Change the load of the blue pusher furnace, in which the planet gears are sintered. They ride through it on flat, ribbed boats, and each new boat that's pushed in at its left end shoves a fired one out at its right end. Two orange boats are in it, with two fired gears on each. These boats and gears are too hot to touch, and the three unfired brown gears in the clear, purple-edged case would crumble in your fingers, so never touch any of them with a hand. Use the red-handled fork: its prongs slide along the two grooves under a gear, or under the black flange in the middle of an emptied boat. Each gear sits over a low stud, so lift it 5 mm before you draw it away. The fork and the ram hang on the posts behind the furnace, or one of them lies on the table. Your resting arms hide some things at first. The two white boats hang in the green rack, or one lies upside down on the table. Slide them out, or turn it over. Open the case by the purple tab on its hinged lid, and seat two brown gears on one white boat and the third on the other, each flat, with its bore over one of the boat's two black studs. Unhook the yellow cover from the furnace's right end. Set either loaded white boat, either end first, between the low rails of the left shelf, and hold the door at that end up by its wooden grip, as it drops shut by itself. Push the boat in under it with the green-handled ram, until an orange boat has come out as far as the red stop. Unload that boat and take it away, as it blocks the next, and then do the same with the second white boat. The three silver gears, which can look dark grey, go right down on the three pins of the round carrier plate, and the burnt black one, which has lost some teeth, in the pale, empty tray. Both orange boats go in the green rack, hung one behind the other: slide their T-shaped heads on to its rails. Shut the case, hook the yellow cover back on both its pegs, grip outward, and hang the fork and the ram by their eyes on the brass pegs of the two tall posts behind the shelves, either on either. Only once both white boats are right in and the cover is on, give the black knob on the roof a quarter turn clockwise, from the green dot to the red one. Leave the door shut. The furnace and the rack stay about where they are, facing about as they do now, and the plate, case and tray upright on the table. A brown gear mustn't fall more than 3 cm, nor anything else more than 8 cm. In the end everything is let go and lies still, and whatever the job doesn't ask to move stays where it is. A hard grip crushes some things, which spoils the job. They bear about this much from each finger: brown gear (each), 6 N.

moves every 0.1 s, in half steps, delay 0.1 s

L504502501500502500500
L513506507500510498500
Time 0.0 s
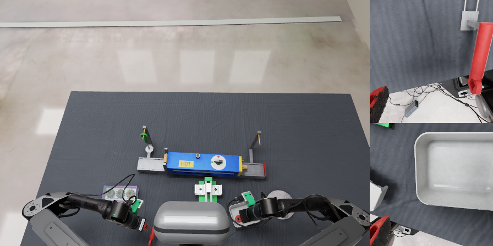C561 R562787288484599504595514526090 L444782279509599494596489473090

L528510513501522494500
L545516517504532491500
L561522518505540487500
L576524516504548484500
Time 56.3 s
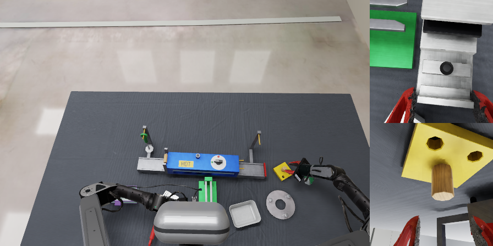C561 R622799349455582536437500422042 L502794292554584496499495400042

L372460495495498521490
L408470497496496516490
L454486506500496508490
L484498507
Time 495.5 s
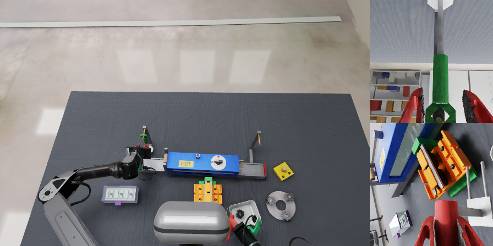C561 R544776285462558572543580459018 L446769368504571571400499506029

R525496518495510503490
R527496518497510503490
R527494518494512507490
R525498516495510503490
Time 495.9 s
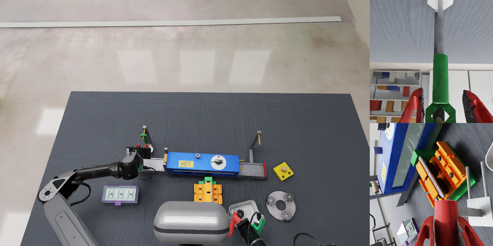C561 R548775288464559572536580452018 L446769368504571571400499506029

R525496518495510503490
R525498518494512507490
R527498518497510503490
R529500517495510503490
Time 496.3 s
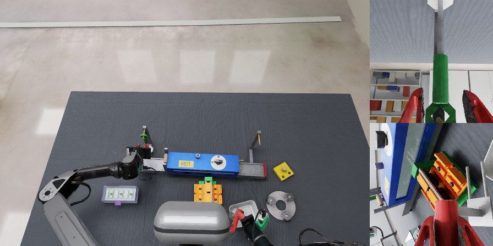C561 R551774291467561572529579446018 L446769368504571571400499506029

R530498519493514504490
R528498519495512503490
R527496518495510503490
R530498519493512504490
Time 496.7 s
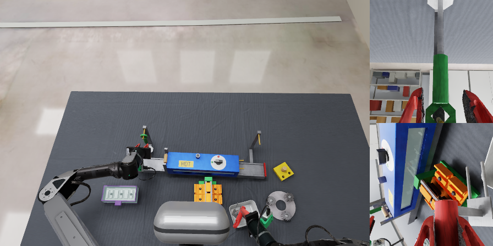C561 R556774294469563571521578441018 L446769368504571571400499506029

R528496519497512503490
R528496519497512503490
R528498519492514506490
R528498519495512505490
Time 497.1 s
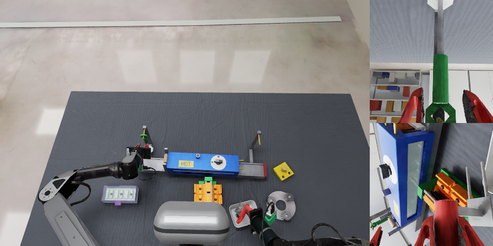C561 R560773297472566570510575434018 L446769368504571571400499506029

R525498524497510503490
R525500526495512503490
R522498528497512503490
R520498527497510505490
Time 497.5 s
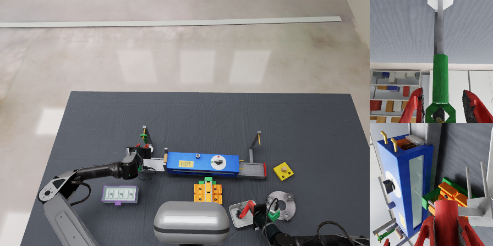C561 R564773301475567570503573432018 L446769368504571571400499506029

R522500528495510505490
R524500528495512503490
R522498528497512503490
R520498527495512505490
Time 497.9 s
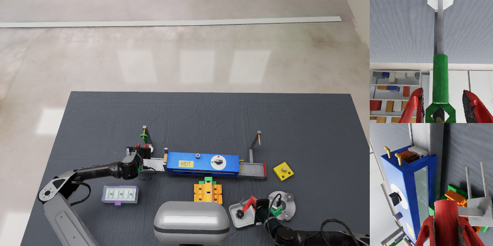C561 R567773306476569569495570429018 L446769368504571571400499506029

R520500527495510505490
R520498529497510505490
R524498528497512505490
R523498526497512505490
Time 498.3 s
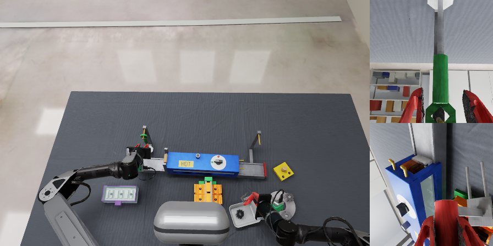C561 R569773310477570567488567426018 L446769368504571571400499506029

R523500526495512505490
R522500528495512505490
R520498527495512505490
R520498529495512505490
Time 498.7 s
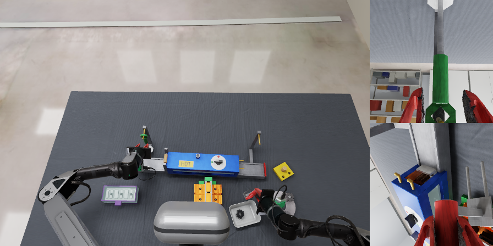C561 R572773314479572566481563425018 L446769368504571571400499506029

R518498531496512507490
R516498526497510505490
R519498525495510505490
R518498529494510507490
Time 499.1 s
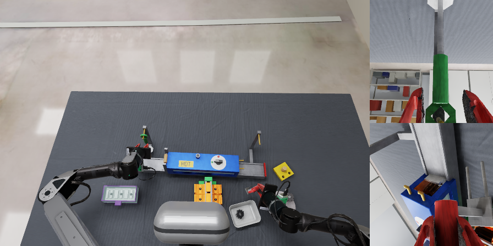C561 R576773319481574565473560424018 L446769368504571571400499506029

R518498529497510505490
R516498528497510505490
R512500529496510507490
R510500529497508505490
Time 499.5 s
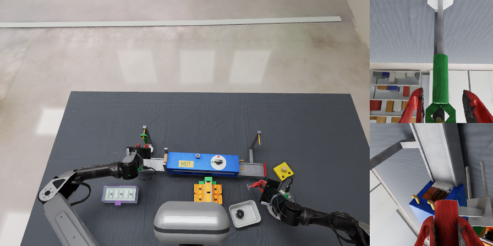C561 R578773323482575563466556424018 L446769368504571571400499506029

R510500529497508505490
R511500531497510505490
R512500529497508505490
R510500529495508505490
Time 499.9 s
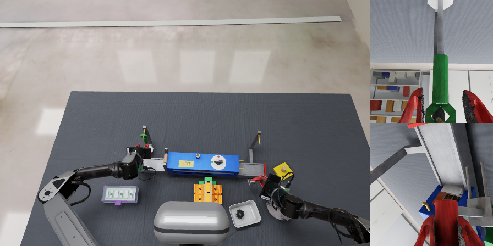C561 R580774329483576562460552425018 L446769368504571571400499506029

R511500531495510505490
R511500531497508503490
R512500529497508503490
R512500529497510505490
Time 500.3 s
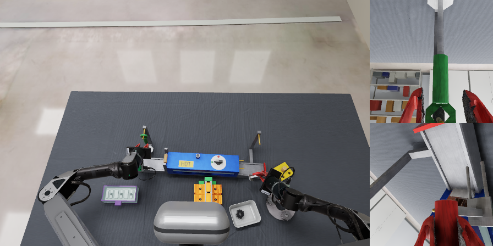C561 R582774334484578560455549425018 L446769368504571571400499506029

R510500529497508505490
R510500529497508505490
R511500531496510507490
R510500529497508505490
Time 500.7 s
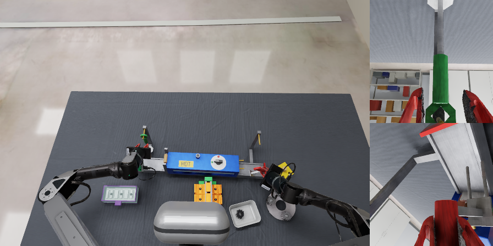C561 R584775339484579559449545426018 L446769368504571571400499506029

R510500529497508505490
R509500531497508505490
R511498531497508505490
R510498529497508505490
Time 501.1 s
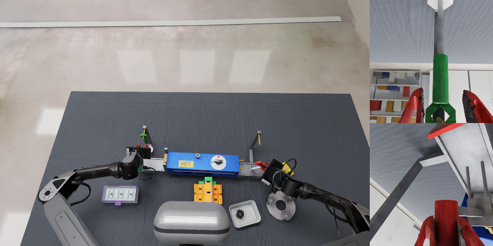C561 R585775344485581557443540428018 L446769368504571571400499506029

R508498527497508505490
R509500525497508505490
R508498520497506503490
R508498518497506503490
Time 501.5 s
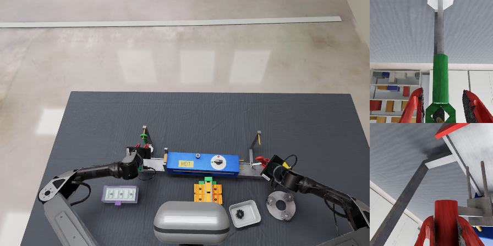C561 R587775348485582556440537429018 L446769368504571571400499506029

R508498518497506503490
R508498518
R506498518500504502490
R505498515499504504490
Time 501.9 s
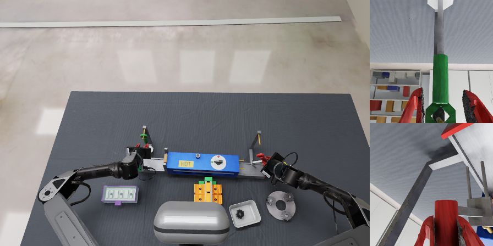C561 R588776351485582555437535431018 L446769368504571571400499506029

R505498513
R506498512500504502490
R506498510
R504498509500504502490
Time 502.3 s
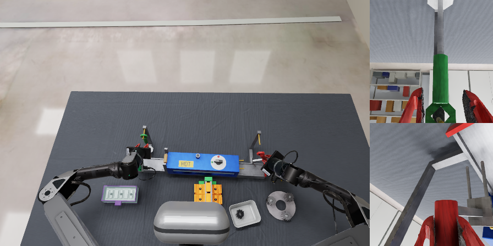C561 R588776353485583554436533431018 L446769368504571571400499506029

R506498510
R506498512498504501490
R506498512
R506498512500504502490
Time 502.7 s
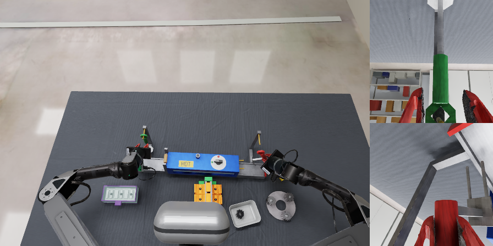C561 R588776354485583554434532432018 L446769368504571571400499506029

R506500510
R508500508500504502490
R506498510
R506498510498504501490
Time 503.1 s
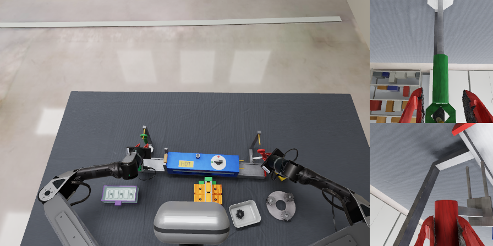C561 R589776355485583553433531433018 L446769368504571571400499506029

R504498509
R504498509
R504498507
R505498505
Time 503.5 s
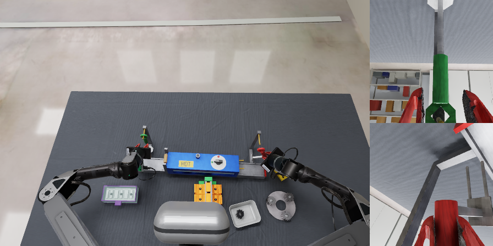C561 R589776357485584553432530433018 L446769368504571571400499506029

R505498503
R505498503
R505498503
R504498501
hold
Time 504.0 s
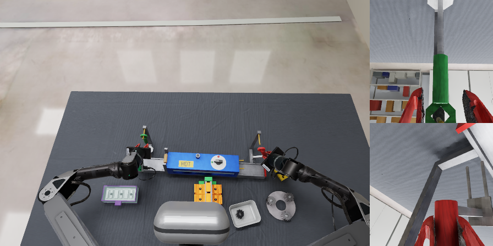C561 R589776357485583553432530433018 L446769368504571571400499506029

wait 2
R500506508
R497516524
R494520527
R489514514
R493506503
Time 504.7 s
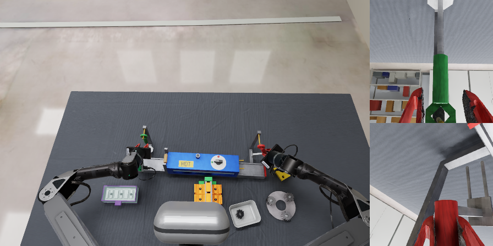C561 R589777361486583553431530434018 L446769368504571571400499506029

R498502500
R498504500
R498504500
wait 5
R501502504
R500504508
R500504510
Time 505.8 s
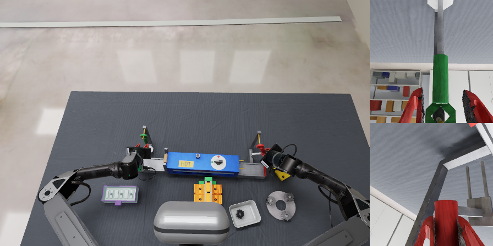C561 R589778362485583553432530434018 L446769368504571571400499506029

R500504510
R500504510
R500506508
R498506508
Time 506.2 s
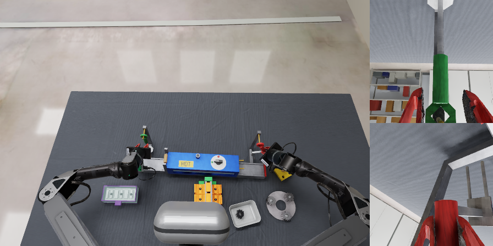C561 R590778364486583554432531434018 L446769368504571571400499506029

R498506508
R498506508
R498506508
R501506506
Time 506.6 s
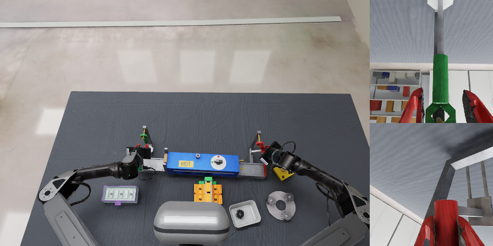C561 R590780366486583554432531434018 L446769368504571571400499506029

R501504506
R498504508
R498504508
R497502503
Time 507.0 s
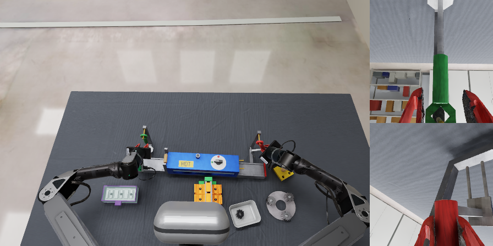C561 R590780367486583554432531434018 L446769368504571571400499506029

R499502504
R499502504
R499502504
R499502504
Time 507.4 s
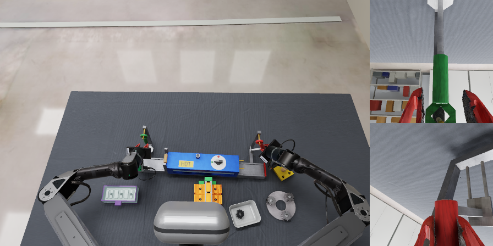C561 R590781368486583554432531434018 L446769368504571571400499506029

R499500506
R499500506
R499500506
R499500506
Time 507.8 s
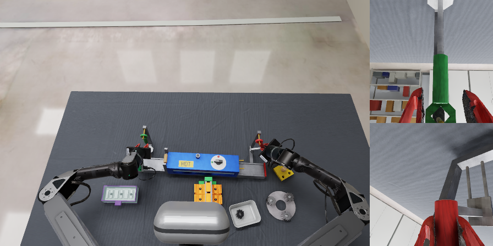C561 R590781369486583553432531434018 L446769368504571571400499506029

R499500504
R498502501
R500506500
R498506500
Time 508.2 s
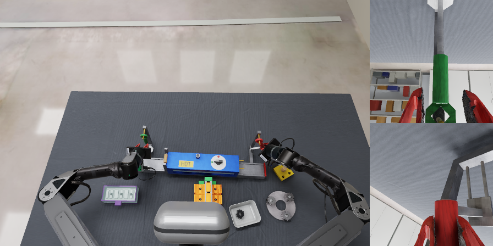C561 R590781370486583553432531434018 L446769368504571571400499506029

R500504498
hold
hold
hold
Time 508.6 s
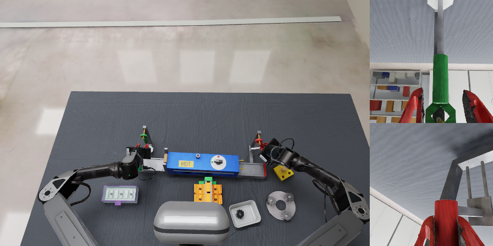C561 R590782370485583553432530433018 L446769368504571571400499506029

hold
R500500500500500500514
R500500500500500500513
R500500500500500500510
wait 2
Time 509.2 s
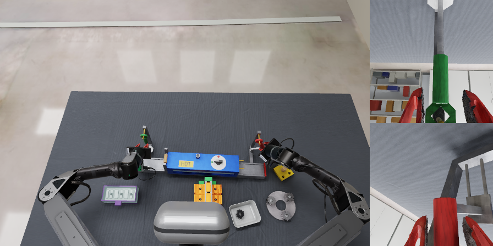C561 R590782370485583553432530433029 L446769368504571571400499506029

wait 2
R506494491
R512488484
R515488481
R516488483
R511492488
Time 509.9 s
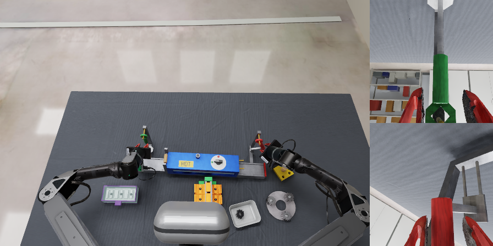C561 R591781368485583553432530433029 L446769368504571571400499506029

R509486486
R510480484
R514476485
R514478483
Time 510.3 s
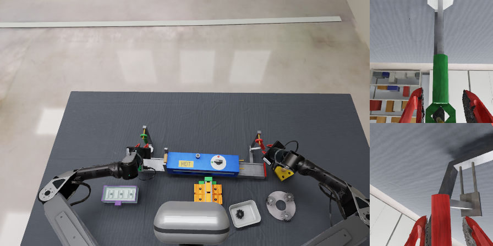C561 R593777365485583553432530433029 L446769368504571571400499506029

R514476483
R512478482
R509486490
R505496495
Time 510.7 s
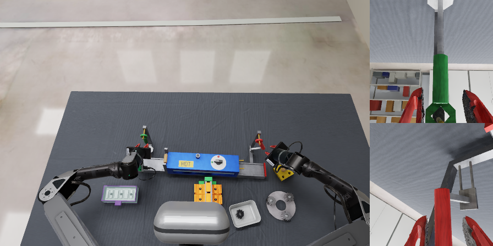C561 R594774362485583553432530433029 L446769368504571571400499506029

hold
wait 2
R502498500502502500500
R504496509505504503500
R510492521509506504500
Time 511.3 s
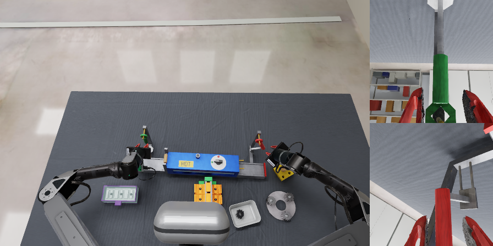C561 R595773362485583554432531434029 L446769368504571571400499506029

R515488532515510506500
R523482542521514509500
R526480547522514509500
R530476550526514510500
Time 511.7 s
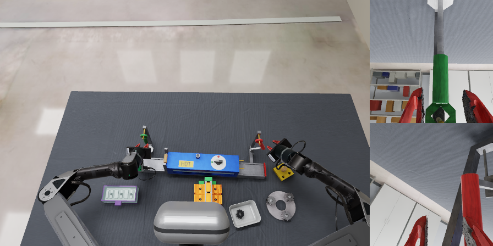C561 R597769369485575565426535443029 L446769368504571571400499506029

R527472551530512513500
R528470548529510515500
R529468544529508515500
R526466539531504515500
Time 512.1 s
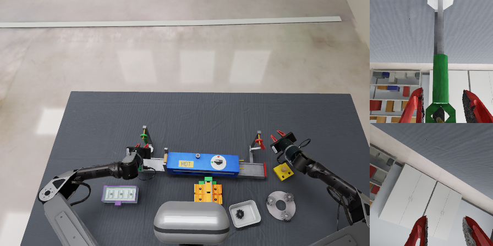C561 R603761381484554582417537459029 L446769368504571571400499506029

R521470532529498515500
R517476522525494514500
R513480513522490513500
R508490502518484512500
